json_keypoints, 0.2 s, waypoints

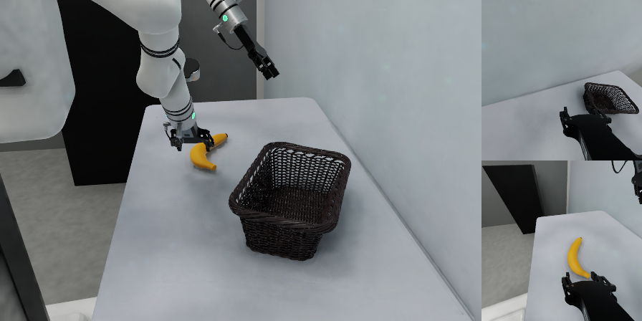R 295 149 83, 15 61 -78, 97 -24 0, 62. L 502 239 221, 49 -45 -74, -45 -86 22, 62. Camera 257 -764 539, 14 86 -48, 98 -17 -2
{"right": {"points": [276.7, 75.9, 176.8, 254.7, 158.8, 83.4, 334.4, 139.5, 83.6]}, "left": {"points": [443.2, 293.0, 310.6, 483.6, 203.3, 230.6, 520.8, 274.0, 212.2]}}

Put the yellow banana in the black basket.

{"right": {"points": [276.8, 76.5, 176.9, 254.8, 159.2, 83.4, 334.5, 140.0, 83.6]}, "left": {"points": [443.2, 292.5, 310.2, 483.4, 202.8, 230.1, 520.8, 273.4, 211.8]}}
